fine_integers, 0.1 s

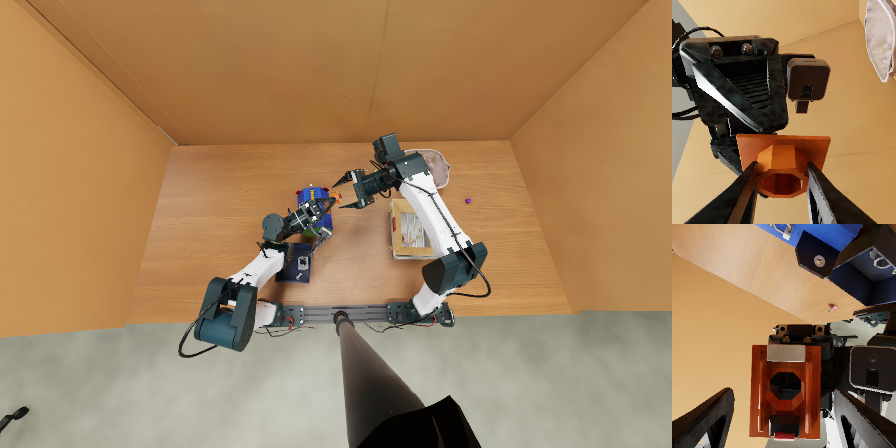R 331 17 287, -9 86 -51, -87 -31 -38, 63. L 325 39 274, 47 -87 15, 36 3 -93, 28. Camera 19 35 896, 35 -1 -94, -2 -100 0
33146,1663,28660,-19112,10619,7161,6251,32520,3857,27425,-1400,17159,-18359,2829

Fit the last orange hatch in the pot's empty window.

33124,1468,28764,-19014,10734,7181,6384,32519,3857,27423,-1405,17160,-18364,0
